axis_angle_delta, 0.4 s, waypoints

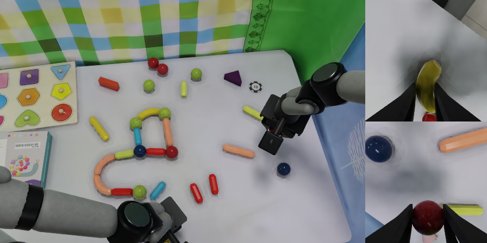R 379 -236 79, 1 1 -100, 61 79 1, 34. L 179 73 19, 1 -1 -100, -53 85 -1, 21. Camera 43 40 830, 46 -5 -89, -11 -99 0

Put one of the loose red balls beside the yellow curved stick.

right position: -0.6 0.5 0.0; rotation: -0.61 0.26 -0.75 0.7; gripper: 2.8
left position: 0.0 0.0 0.3; gripper: 3.3
